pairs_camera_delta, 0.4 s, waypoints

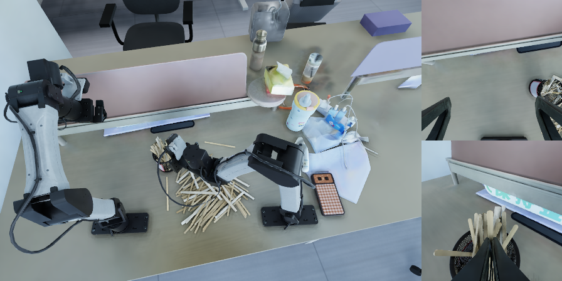R -167 34 880, -78 -35 52, 58 -70 42, 5. L -390 -80 740, -2 6 100, 100 -3 2, 98. Camera 896, -1 -52 -85

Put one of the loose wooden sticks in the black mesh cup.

R: position x=-5 y=+2 z=-5 rotation rx=+0.4 ry=-0.8 rz=+0.5 grip=-5 | L: position x=+0 y=+0 z=+0
